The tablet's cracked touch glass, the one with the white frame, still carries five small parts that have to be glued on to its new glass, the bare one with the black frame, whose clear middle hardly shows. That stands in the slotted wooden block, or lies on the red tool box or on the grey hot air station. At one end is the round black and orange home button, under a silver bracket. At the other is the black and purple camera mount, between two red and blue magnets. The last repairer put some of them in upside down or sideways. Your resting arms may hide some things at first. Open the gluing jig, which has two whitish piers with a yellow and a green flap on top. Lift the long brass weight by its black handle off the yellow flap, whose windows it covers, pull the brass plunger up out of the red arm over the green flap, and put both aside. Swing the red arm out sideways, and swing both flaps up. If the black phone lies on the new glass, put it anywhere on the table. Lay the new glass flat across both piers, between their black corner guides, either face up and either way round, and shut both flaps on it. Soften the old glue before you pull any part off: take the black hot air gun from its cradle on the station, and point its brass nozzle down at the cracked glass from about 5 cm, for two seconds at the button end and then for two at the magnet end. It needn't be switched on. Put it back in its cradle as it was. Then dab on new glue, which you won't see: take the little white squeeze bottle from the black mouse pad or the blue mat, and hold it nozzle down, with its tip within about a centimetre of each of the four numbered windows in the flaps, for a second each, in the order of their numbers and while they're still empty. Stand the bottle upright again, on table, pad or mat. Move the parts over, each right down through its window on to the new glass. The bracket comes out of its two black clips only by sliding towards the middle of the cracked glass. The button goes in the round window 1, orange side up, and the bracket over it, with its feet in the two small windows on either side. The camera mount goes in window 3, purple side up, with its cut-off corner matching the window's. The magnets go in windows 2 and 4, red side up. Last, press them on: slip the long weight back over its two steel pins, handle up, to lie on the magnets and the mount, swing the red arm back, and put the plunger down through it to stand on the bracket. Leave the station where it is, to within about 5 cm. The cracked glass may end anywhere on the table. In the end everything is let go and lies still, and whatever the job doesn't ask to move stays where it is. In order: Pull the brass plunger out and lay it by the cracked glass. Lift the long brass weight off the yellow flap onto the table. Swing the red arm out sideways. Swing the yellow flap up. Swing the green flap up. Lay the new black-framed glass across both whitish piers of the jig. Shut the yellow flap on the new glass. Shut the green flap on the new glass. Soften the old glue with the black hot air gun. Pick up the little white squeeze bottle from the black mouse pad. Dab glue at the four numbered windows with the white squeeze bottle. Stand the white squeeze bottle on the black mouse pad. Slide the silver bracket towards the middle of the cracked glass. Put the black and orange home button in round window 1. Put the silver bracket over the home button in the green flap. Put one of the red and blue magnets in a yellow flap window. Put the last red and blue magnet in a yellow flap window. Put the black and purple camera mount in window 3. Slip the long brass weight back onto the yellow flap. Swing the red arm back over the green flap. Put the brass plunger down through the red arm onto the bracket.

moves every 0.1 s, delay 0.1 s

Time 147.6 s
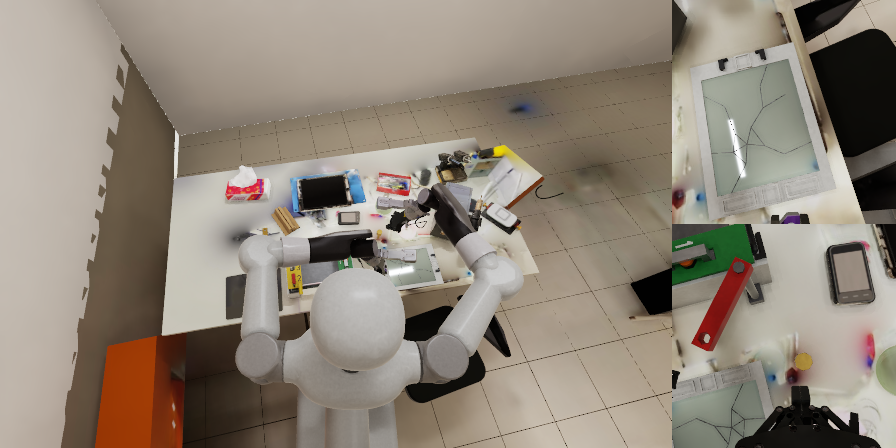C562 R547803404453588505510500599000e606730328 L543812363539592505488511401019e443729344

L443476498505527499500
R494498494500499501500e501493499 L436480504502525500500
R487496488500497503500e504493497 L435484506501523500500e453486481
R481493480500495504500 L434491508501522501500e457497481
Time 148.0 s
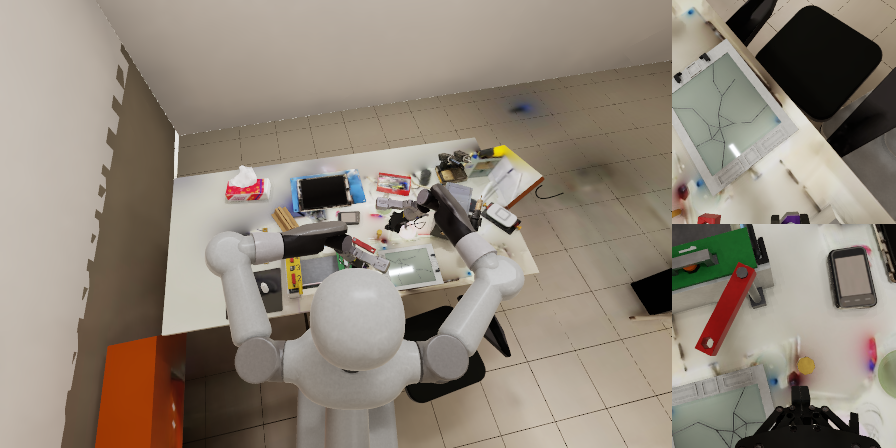C562 R545803403452588504509500600000e607729328 L521804361541591494450516415019e426715340

R477493476500495506500 L435495507500522501500
R474492473499494507500 L435498508501523501500
R474492473499494507500 L434501510502522501500
R474493472499494506500 L434504509501521502500
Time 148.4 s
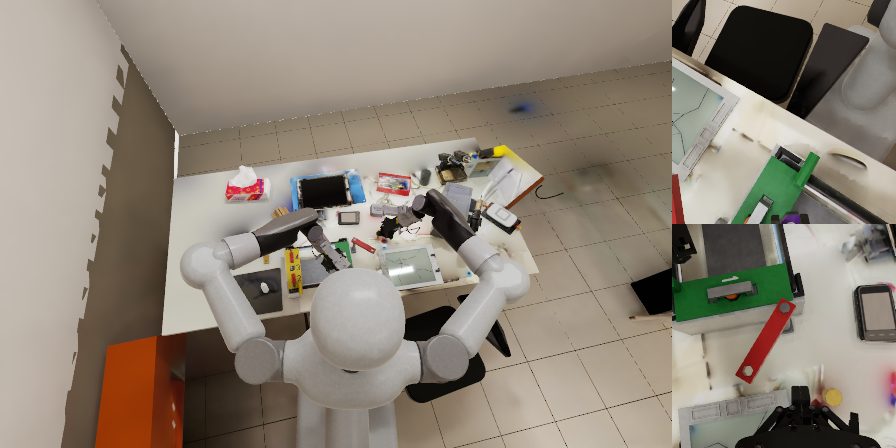C562 R535799394445583500501500600000e610729326 L496802363536591480424516438019e412714333

R474493472500494506500 L435506508501521502500
R473493472500494506500 L435507508501522503500
R474493472499494507500 L434508506500521505500
R474493472499494507500 L440511505497519510500
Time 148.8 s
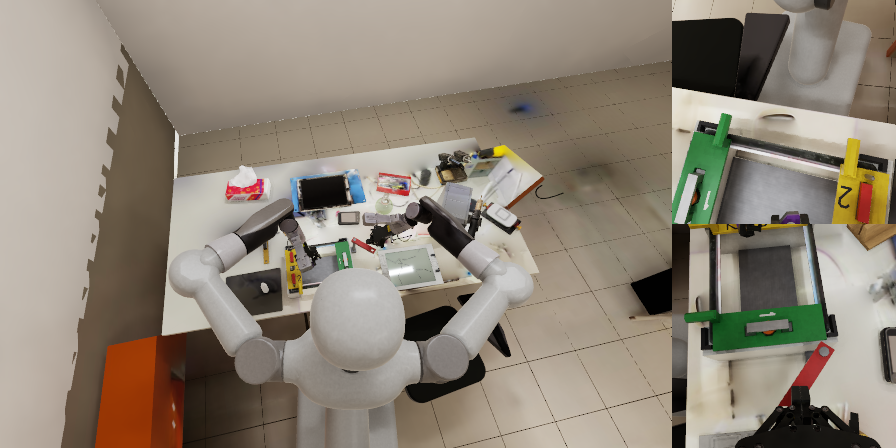C562 R523795382437577495492500600000e612730324 L466804365523593470405513470019e407715330

R474494473499494506500e503512497 L445514504494517514500e518494512
R479495478499495505500e502512498 L471520502496510509500e519496513
R486498483499496504500 L490522502500503504500
R494500491 L497515500
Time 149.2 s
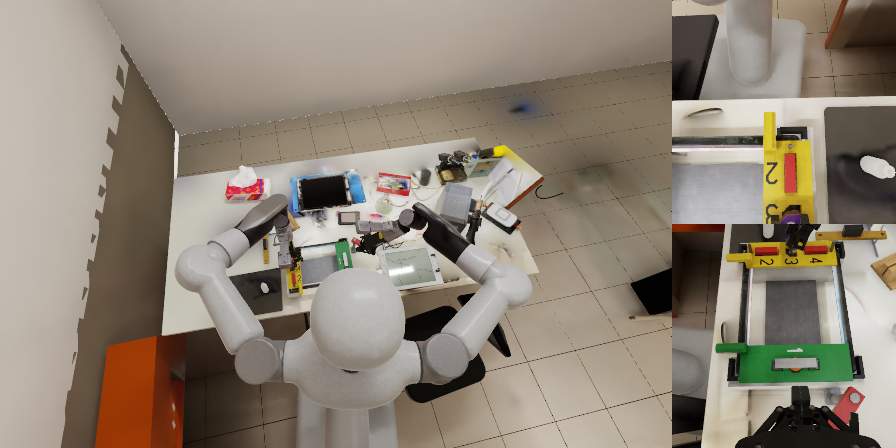C562 R514793374432572490484500599000e612733323 L453810367506593464401501485019e410715332

R498500496 L498507499
L499502501
L499501500
L498501500
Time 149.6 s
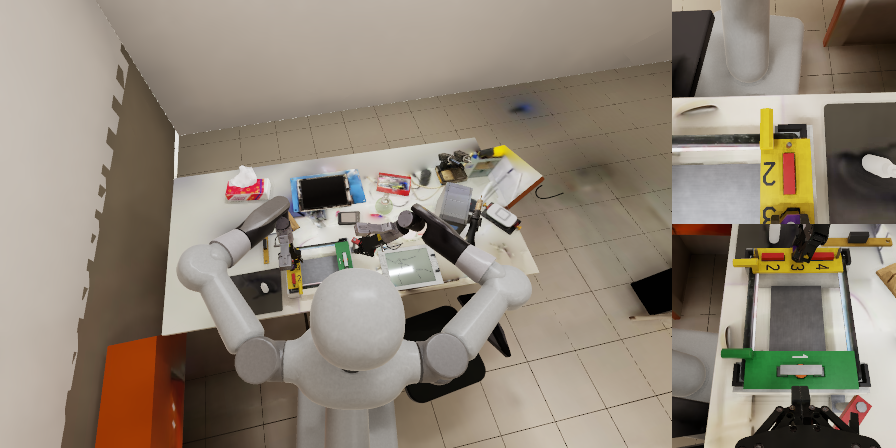C562 R513793373431572489484500599000e612733323 L453812367506593463401500485019e411716332

L498501500
L498501500
L498501500
L498501500
L498501500
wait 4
L500502500
L500504499
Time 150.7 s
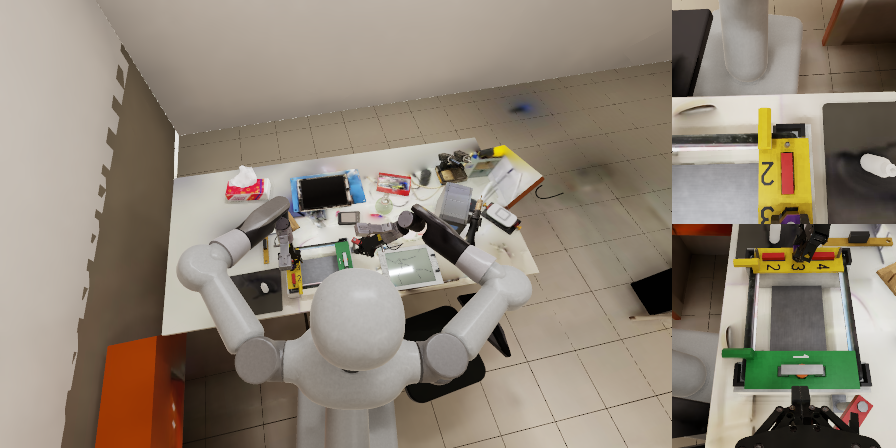C562 R513793373431572489484500599000e613733323 L452812367505593463401500485019e411716333

L501504499
L501504500e508492503
L501504500e509491504
L499503500
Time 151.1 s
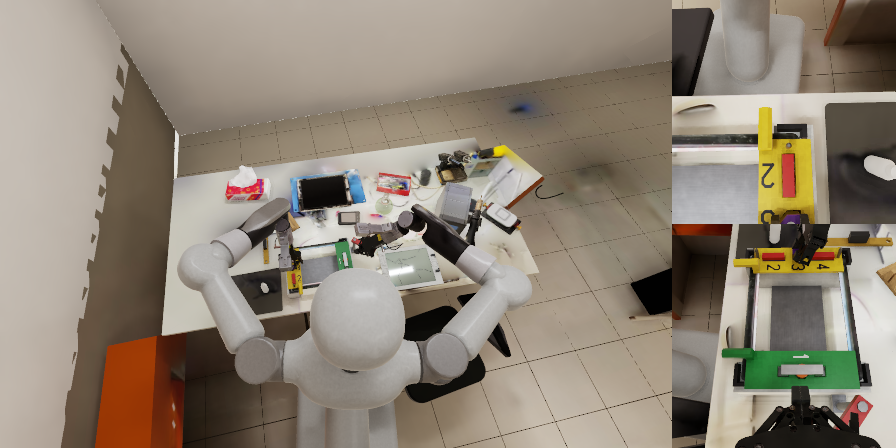C562 R513793373431572489484500599000e613733323 L452814366506593463401500485019e412716333

L500503501
L500503501
L500502500
hold
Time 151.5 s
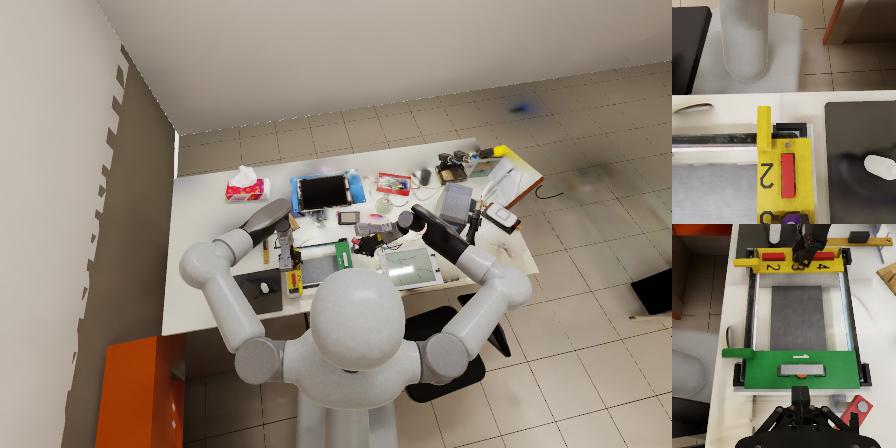C562 R513793373431572489484500599000e613733323 L452815366506593463401500485019e413715334

hold
hold
L500501500500500500514
L500501500499500500512
L500500500499500500508
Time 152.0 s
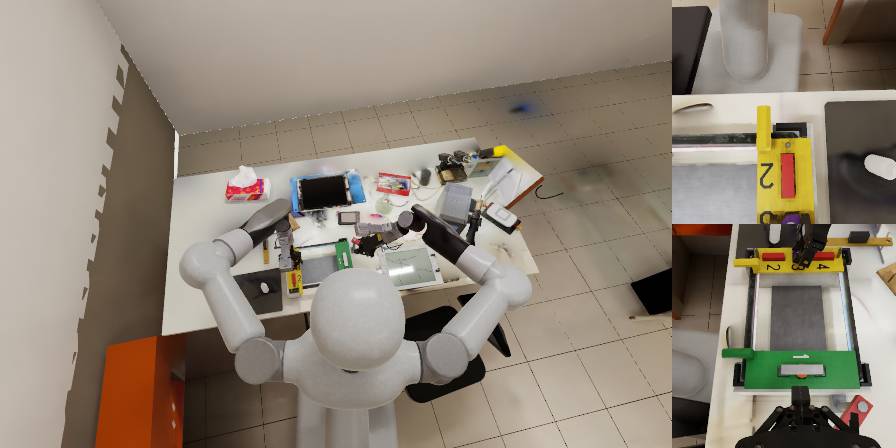C562 R513793373431572489484500599000e613733323 L452815366505593463401500485025e413715334

hold
hold
hold
L502492500
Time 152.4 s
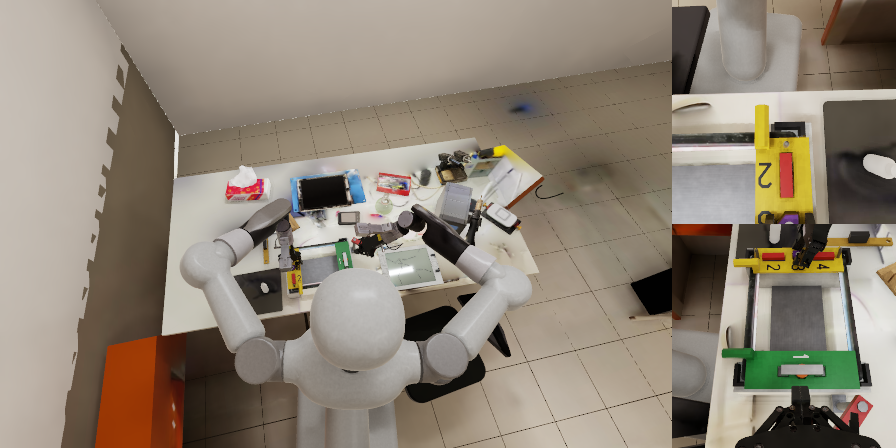C562 R513793373431572489484500599000e613733323 L452815366505593463401500485029e412715333

L501486500
L490483508507498497500
L479483513513496494500
L462491523516496498500
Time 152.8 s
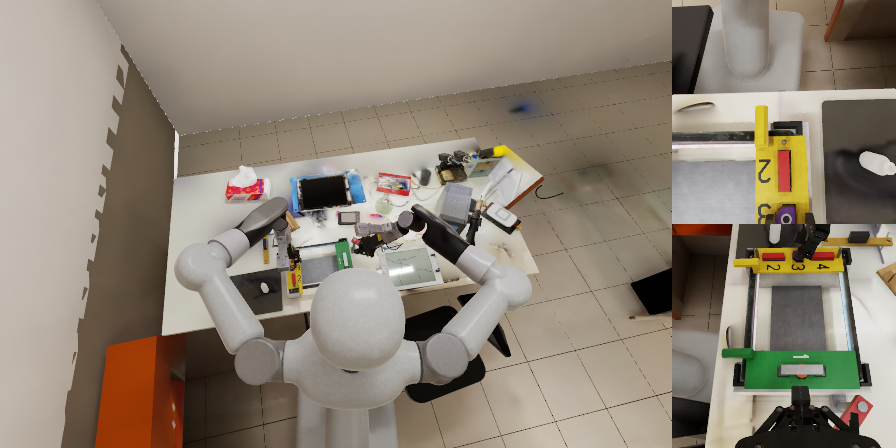C562 R513793373431572489484500599000e613733323 L450811368508594468401503484029e409713331

L453500529516497503500
L454506535515498504500
L458508540516499504500
L463510544515501505500
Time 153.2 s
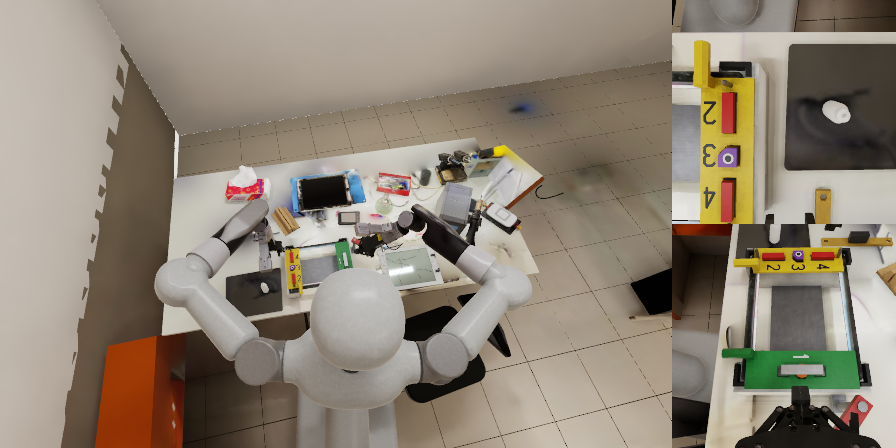C562 R513793373431572489484500599000e613733323 L432811381506599491402504482029e399715323

L467511547515502505500
L476519538511503504500e501523505
L483526527508502503500e503524506
L493526512504501501500
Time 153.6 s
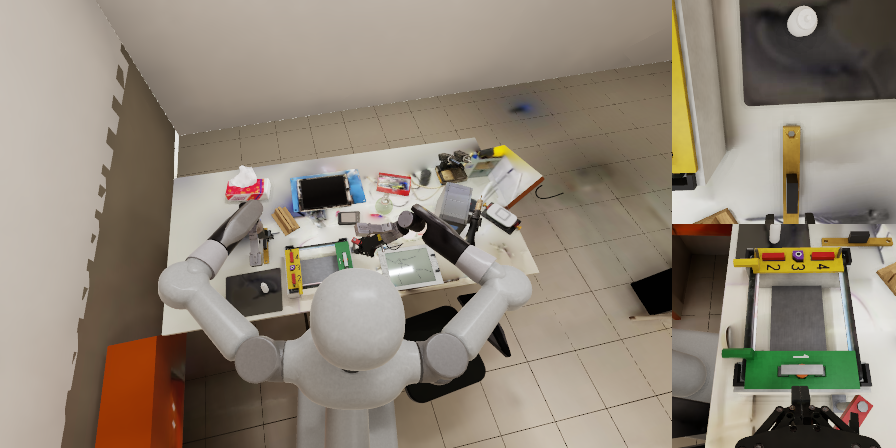C562 R513793373431572489484500599000e613733323 L419819399499599511401500487029e398722323

L498520503
L500510501
L499503501
L499499502
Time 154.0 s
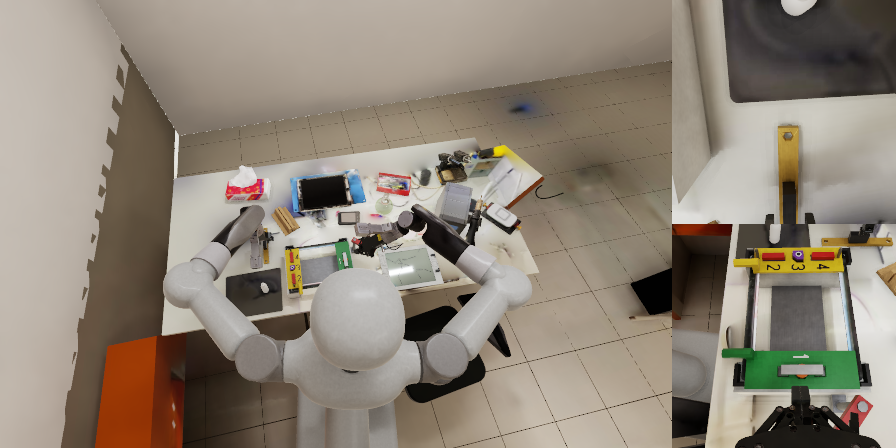C562 R513793373431572489484500599000e613733323 L419824400499599512401500487029e399726325

L500499502
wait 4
L499509501
L498518502
L499521499
L500519499
